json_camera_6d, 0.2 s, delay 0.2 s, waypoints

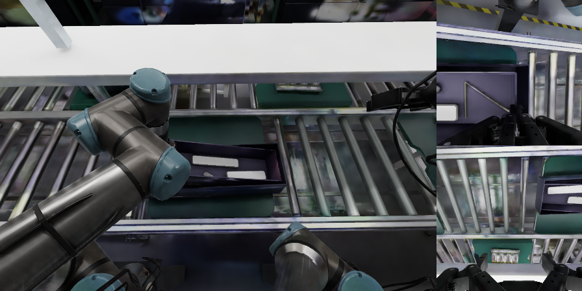R 374 -85 422, 3 -1 100, -100 1 3, 88. L -207 33 632, -25 49 83, -97 -9 -24, 4. Camera 767, -1 -50 -87
{"right": {"position": [0.374, -0.085, 0.422], "rotation": [0.007, 1.000, 0.009, -1.000, 0.006, 0.031], "gripper": 0.088}, "left": {"position": [-0.207, 0.033, 0.632], "rotation": [0.048, 0.867, -0.496, -0.966, -0.086, -0.244], "gripper": 0.004}}

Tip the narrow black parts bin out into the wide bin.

{"right": {"position": [0.364, -0.089, 0.436], "rotation": [0.007, 1.000, 0.009, -1.000, 0.006, 0.031], "gripper": 0.088}, "left": {"position": [-0.207, 0.032, 0.631], "rotation": [0.048, 0.866, -0.498, -0.965, -0.088, -0.246], "gripper": 0.000}}
